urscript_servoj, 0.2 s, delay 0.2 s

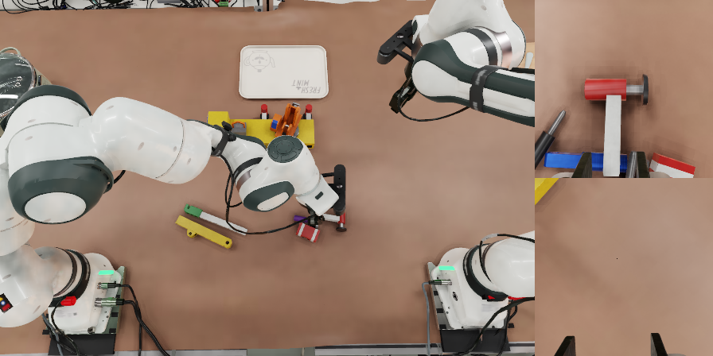R joints 15 -16 11 -139 3 123 -21, 401 -329 260, 0 0 -100, 69 -72 0, 57. L joints -51 34 -23 -114 -2 161 29, 167 -130 64, -14 -32 -94, -99 12 11, 36. Camera -86 10 1033, 35 1 -94, -1 -100 -1
servoj([0.2559, -0.2859, 0.1887, -2.4180, 0.0563, 2.1409, -0.3579]) # right
rq_move(92) # right
servoj([-0.8879, 0.5991, -0.4053, -1.9954, -0.0352, 2.8079, 0.5021]) # left
rq_move(152) # left

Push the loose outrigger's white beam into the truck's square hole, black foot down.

servoj([-0.9781, 0.7213, -0.3363, -1.8944, -0.0026, 2.8429, 0.4681]) # left
